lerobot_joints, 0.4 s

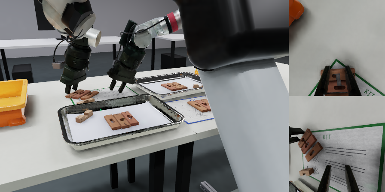R joints -79 -14 75 -54 -54 41 -23, 408 103 28, 26 37 -89, 4 -93 -37, 29. L joints -61 31 -33 -53 25 69 19, 488 275 22, 25 23 -94, 68 -73 0, 33. Camera -432 377 323, 84 -41 -35, -43 -90 1
{"right_j1.pos": -79.5, "right_j2.pos": -14.2, "right_j3.pos": 75.3, "right_j4.pos": -54.4, "right_j5.pos": -53.9, "right_j6.pos": 41.1, "right_j7.pos": -22.8, "right_grip.pos": 45, "left_j1.pos": -61.0, "left_j2.pos": 31.5, "left_j3.pos": -32.5, "left_j4.pos": -53.2, "left_j5.pos": 24.7, "left_j6.pos": 68.8, "left_j7.pos": 18.7, "left_grip.pos": 50}

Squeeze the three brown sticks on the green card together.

{"right_j1.pos": -79.5, "right_j2.pos": -14.2, "right_j3.pos": 75.3, "right_j4.pos": -54.4, "right_j5.pos": -54.0, "right_j6.pos": 41.1, "right_j7.pos": -22.8, "right_grip.pos": 43, "left_j1.pos": -60.3, "left_j2.pos": 31.6, "left_j3.pos": -32.5, "left_j4.pos": -54.6, "left_j5.pos": 24.9, "left_j6.pos": 69.4, "left_j7.pos": 18.2, "left_grip.pos": 52}
